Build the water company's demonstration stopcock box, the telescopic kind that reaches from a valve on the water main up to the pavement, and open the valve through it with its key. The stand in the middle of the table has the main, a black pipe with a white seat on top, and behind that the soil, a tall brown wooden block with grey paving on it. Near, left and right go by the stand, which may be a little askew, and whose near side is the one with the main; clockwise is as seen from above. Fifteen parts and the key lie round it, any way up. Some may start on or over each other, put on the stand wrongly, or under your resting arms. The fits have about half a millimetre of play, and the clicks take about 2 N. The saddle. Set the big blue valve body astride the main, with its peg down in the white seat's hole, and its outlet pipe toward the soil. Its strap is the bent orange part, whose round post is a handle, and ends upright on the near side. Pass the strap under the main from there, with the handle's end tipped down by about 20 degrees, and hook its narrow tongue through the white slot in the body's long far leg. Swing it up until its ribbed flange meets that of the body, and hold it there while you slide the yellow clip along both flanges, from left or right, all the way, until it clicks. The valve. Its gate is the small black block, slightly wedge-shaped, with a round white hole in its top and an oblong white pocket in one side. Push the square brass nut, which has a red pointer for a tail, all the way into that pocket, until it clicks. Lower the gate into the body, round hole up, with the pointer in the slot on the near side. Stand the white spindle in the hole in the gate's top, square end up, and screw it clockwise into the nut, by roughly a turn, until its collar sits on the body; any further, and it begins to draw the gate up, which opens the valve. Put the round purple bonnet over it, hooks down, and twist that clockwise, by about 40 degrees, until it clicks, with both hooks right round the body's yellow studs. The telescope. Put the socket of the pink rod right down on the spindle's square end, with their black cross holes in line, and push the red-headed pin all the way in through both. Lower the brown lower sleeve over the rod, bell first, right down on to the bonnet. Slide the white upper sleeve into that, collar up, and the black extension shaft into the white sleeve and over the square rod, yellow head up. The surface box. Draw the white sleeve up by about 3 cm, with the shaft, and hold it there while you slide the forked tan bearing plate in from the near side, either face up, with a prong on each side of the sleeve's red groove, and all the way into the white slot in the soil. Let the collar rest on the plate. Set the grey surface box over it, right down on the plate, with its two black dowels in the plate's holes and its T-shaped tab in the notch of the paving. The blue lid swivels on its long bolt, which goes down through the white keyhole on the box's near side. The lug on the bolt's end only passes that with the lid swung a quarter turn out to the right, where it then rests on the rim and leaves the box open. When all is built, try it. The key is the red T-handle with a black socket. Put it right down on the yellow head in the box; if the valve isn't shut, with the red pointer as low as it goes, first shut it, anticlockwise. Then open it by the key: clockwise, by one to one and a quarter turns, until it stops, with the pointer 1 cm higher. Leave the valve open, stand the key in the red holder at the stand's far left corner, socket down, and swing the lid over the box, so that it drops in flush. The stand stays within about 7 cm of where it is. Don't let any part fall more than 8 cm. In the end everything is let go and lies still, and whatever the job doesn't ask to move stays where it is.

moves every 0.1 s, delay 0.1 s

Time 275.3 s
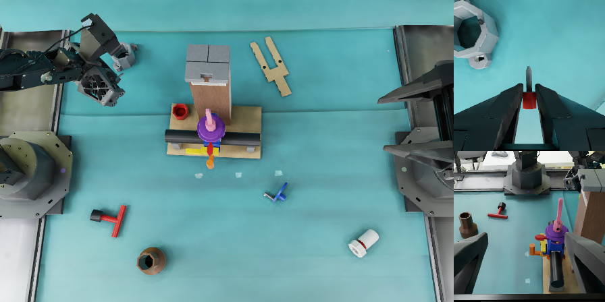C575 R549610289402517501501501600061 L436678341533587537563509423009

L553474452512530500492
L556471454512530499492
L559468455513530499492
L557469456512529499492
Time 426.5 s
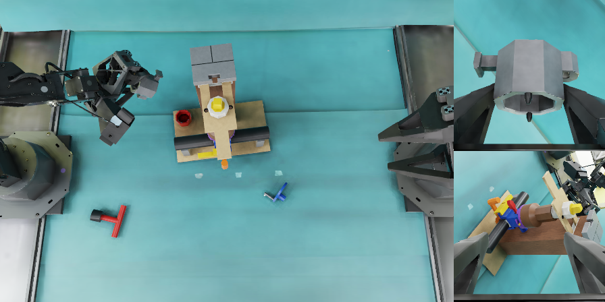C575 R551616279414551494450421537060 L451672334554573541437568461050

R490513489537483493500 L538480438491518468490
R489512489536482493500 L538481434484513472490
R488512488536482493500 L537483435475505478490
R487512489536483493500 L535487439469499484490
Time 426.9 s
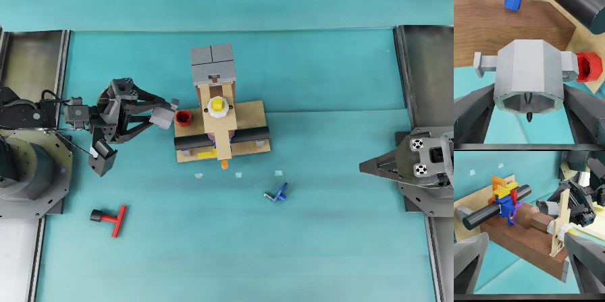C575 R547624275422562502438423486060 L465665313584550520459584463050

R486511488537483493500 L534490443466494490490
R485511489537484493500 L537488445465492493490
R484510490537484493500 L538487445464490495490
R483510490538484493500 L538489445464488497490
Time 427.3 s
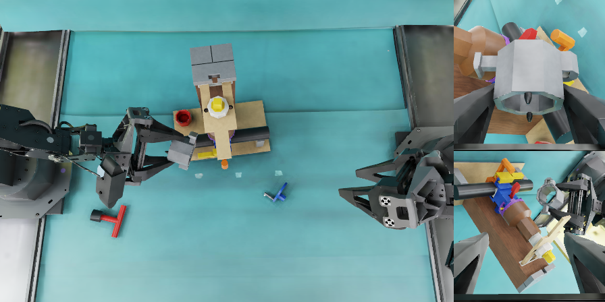C575 R543631271428568516438448442060 L476662292589545506471567432050

R482509490538485493500 L537491444463486499490
R481508489538485493500 L537491443463485501490
R480507489538486492500 L534493447466485502490
R479507489538487492500 L531494451468486502490
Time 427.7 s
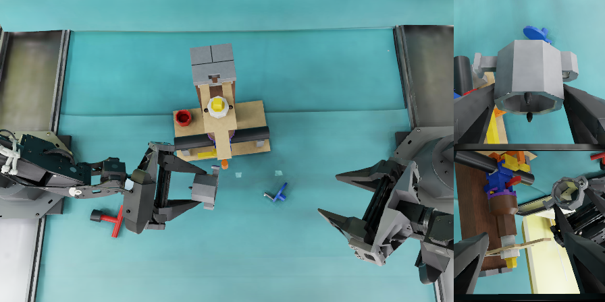C575 R536638268432565535448491415060 L487660273588547501485530406050

R479507490538487492500 L525495463475488502490
R478507489538487492500 L520496472481490502490
R476507488538488492500 L513496484489494501490
R474505488539489492500 L508496492496498500490
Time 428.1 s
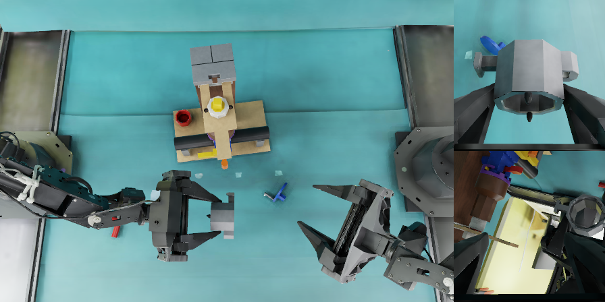C575 R529645265434554552465539415060 L494660261586551499498501400050

R473506488539490492500 L506495497
R472505486540490492500 L505496498
R470506485540491492500 L504496498
R468506486540492492500 L504495498
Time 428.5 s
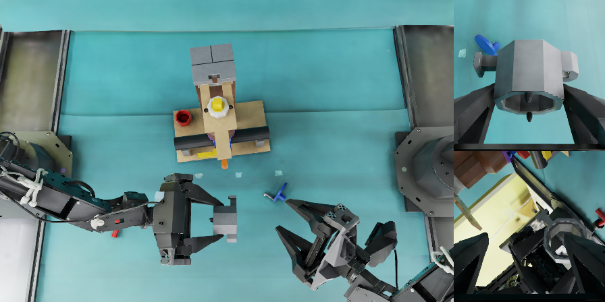C575 R519652262433535566483579441060 L495660260586552499499499400050

R465506485539493492500 L504496499
R463505485539495493500 L502498500
R468502489531497496500
R473497493523499499500
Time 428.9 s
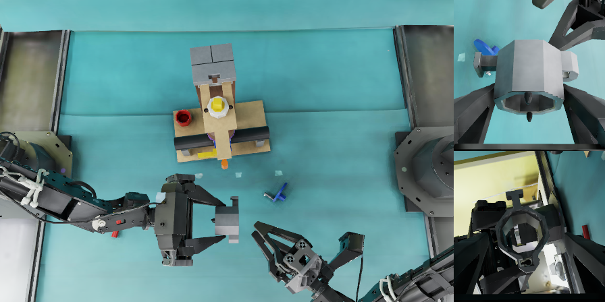C575 R508659257430511571500599484060 L496659259586551498499499400050

R484490495512499501500
R493485497505500503500
R497483498502500503500
R496483498501499503500
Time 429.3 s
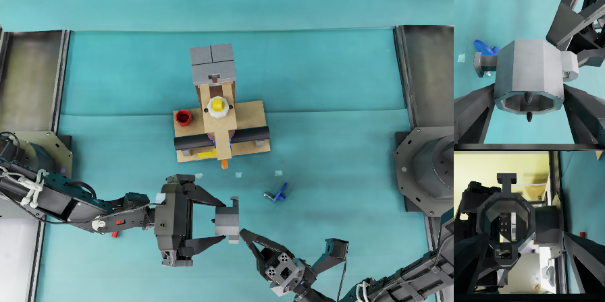C575 R503662255431503572502600498060 L496659259586551498498500400050

R497483498501499503500
R497484498501499503500
R497484499500499503500
R497483499500499503500
R497483498500499503500
R497483498500499503500
R498484499500499503500
R503482495500498503507
R508481492499498504507
R510481492499498504505
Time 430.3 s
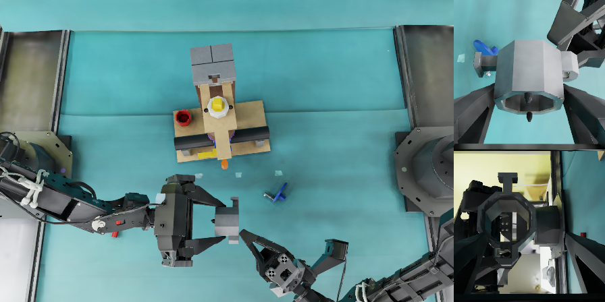C575 R503662255430502572502600499064 L496659259586551498498500400050

R512483492499498503500
R505479494499499504500
R498474496499500506500
R494472496499500506500
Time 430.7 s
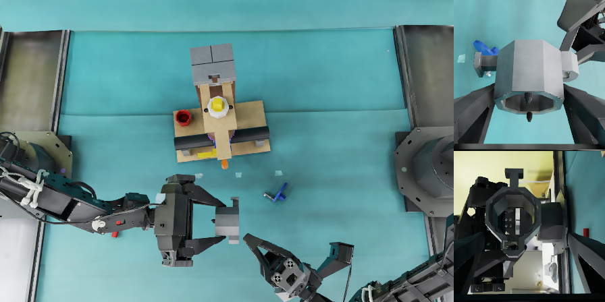C575 R505660253430501571501600500067 L496659259586551498498500400050

R493471495499499506500
R496478498499500505500
R499484500499500503500
R500485499499500503500
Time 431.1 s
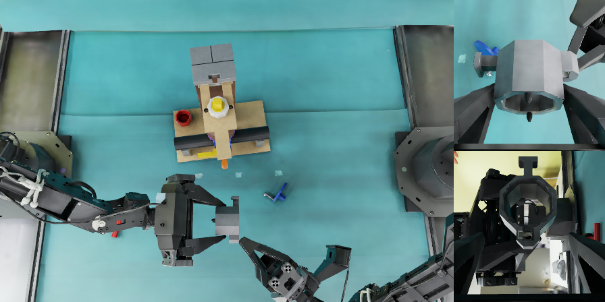C575 R503657252429499570498600500067 L496659259586551499499500400050

R500486500
R501485500499500503500
R501486500
R501486500
R501485500499500503500
R500487500
R500492501
R500496500
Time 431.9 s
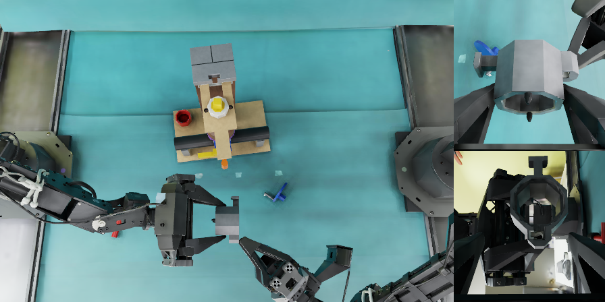C575 R503655252429498570496600499067 L496659259586551499499500400050

R500498499
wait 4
R501504501
R501507504500500499500
R502509505500501498500
R502511504
R502513505
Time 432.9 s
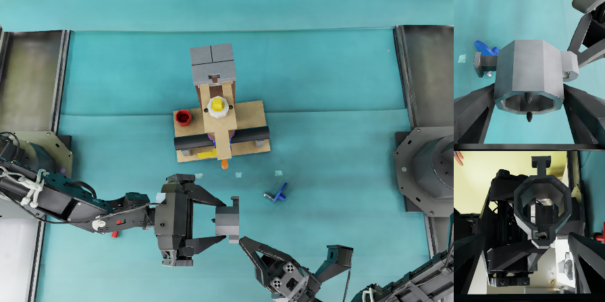C575 R503654252429498571496600498067 L496659259586551499499500400050

R501515506500500497500
R501513506
R500511504
R500508503
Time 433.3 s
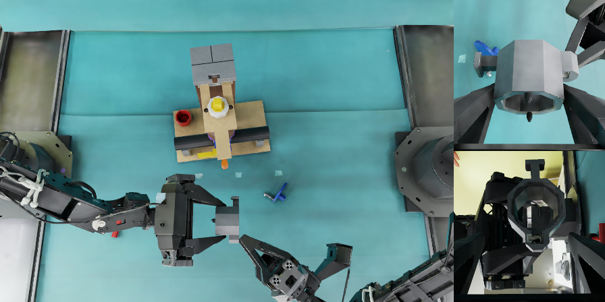C575 R503655253429500571497600497067 L496659259586551499499500400050

R500508502
R500508503
R501507502
R500507502
R500507502
R500506501
R501506501
R501504502
R500503501
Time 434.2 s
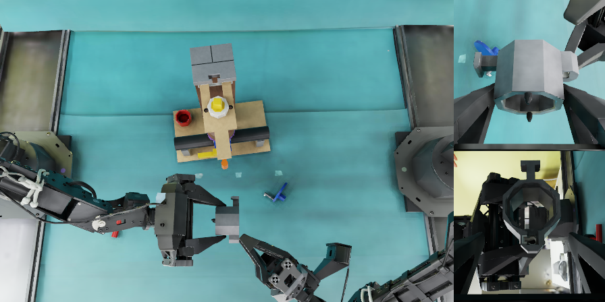C575 R503656253429500571498600498067 L496659259586551499499500400050

R501502501
hold
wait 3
R495500505
R490500510
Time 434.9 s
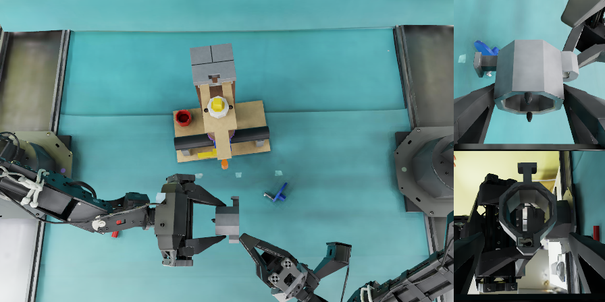C575 R503657253429500571499600498067 L496659259586551499499500400050

R487501513
R486499512
R488499511501500501500
R489499508
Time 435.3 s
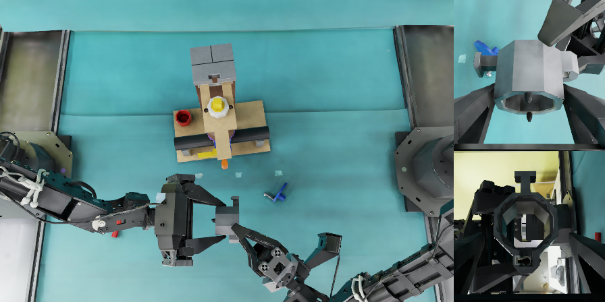C575 R499658258430500571499600498067 L496659259586551499499500400050

R491499506
R491497505
R492497504
R493498503
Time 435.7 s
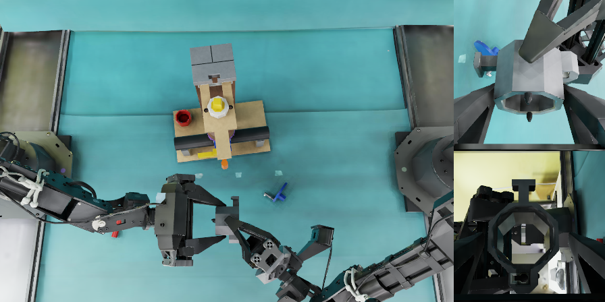C575 R496658261430500571499600500067 L496659259586551499499500400050

R495497501
R497497499
R497496497
R498497497
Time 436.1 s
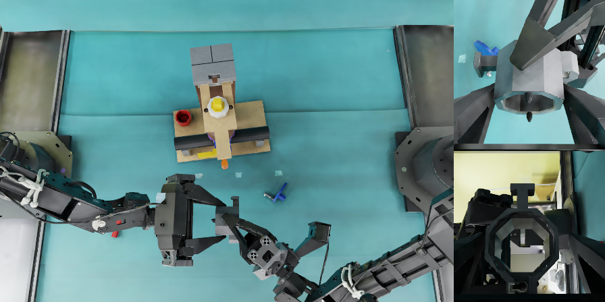C575 R495658262430500571499600500067 L496659259586551499499500400050

R498497498
R498497497
R498497498
R498498498
R499499498
hold
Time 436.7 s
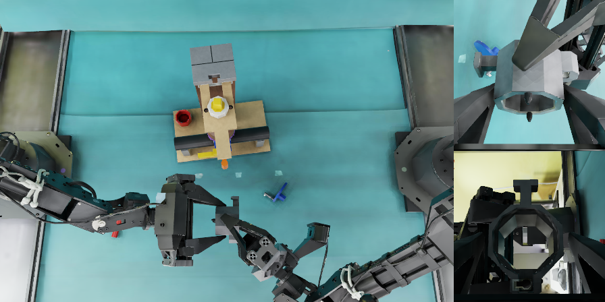C575 R495658262430499571498600499067 L496659259586551499499500400050

hold
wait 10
R500500500500500500460
R500500500500500500460
R500500501500500500460
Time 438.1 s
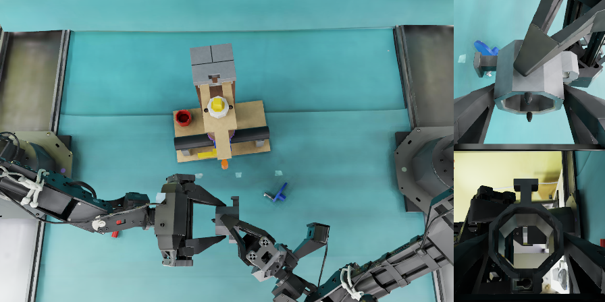C575 R495658262430499571498600499052 L496659259586551499499500400050

R501500500500500500460
R500500500500500500460
R501500500500500500460
hold
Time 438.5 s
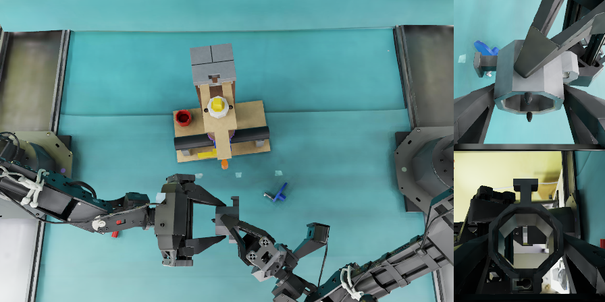C575 R495658262430499571498600499049 L496659259586551499499500400050

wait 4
L499500500500500500514
L500500499500500499513
L500501500500500500510
hold
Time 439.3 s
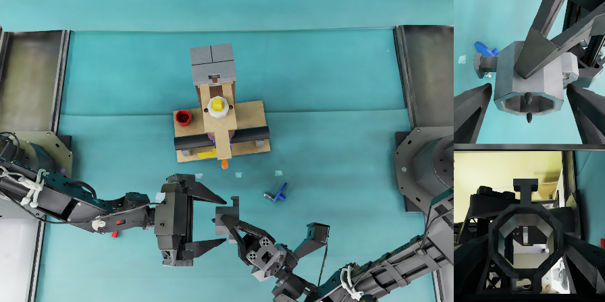C575 R495658262430499571498600499049 L496658259586550499499499400061

L499502500
hold
L487494500
L475488500
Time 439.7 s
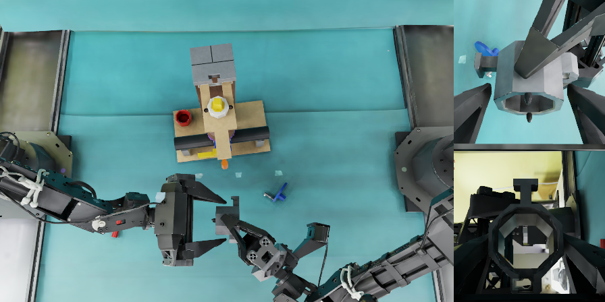C575 R495658262430499571498600499049 L496659260586551499499500400061

L465467505501503493500
L461452509503506486500
L462444517507508479500
L465444521509509476500
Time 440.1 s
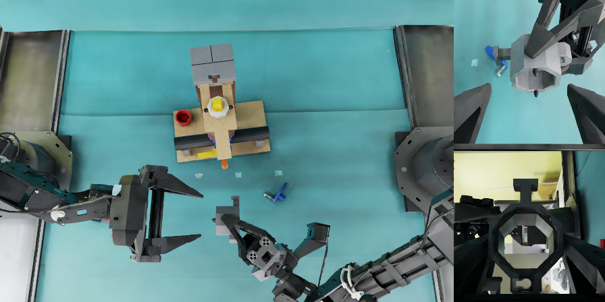C575 R495658262430499571498600499049 L484646262591541496494503400061

R511496508493502505490 L467447522511509475500
R523492515487503511490 L468449524512508475500
R533486522478506520490 L469454523515506477500
R536484525473508525490 L469456522516504478500
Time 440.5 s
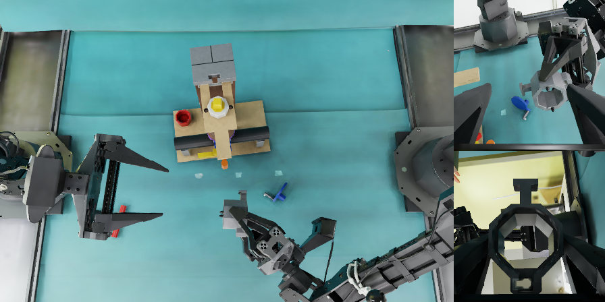C575 R499656266432501573488599488049 L473626269599512489487517402061

R535484525471509528490 L467458522516502481500
R533485525471510528490 L466459523515500483500
R529487523472511529490 L465462525503497495500
R526488522473512530490 L467465527491495506500
